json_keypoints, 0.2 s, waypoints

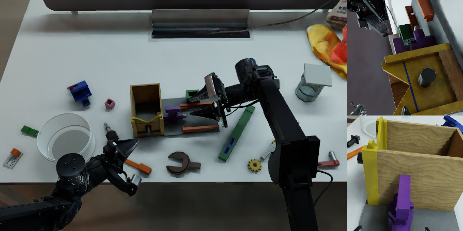R 484 -28 91, -17 94 -30, 98 20 5, 43. L 339 128 117, 75 -63 -22, -9 23 -97, 25. Camera -4 -5 852, 51 4 -86, 6 -100 0
{"right": {"points": [504.8, -140.9, 127.1, 453.3, -34.5, 89.5, 514.6, -22.1, 92.6]}, "left": {"points": [249.6, 203.2, 142.7, 337.5, 133.2, 95.1, 341.4, 122.9, 138.5]}}

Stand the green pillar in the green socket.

{"right": {"points": [490.6, -142.8, 143.4, 441.9, -46.2, 82.5, 502.9, -30.4, 92.2]}, "left": {"points": [249.6, 203.2, 142.3, 337.8, 133.7, 94.1, 342.0, 123.3, 138.9]}}
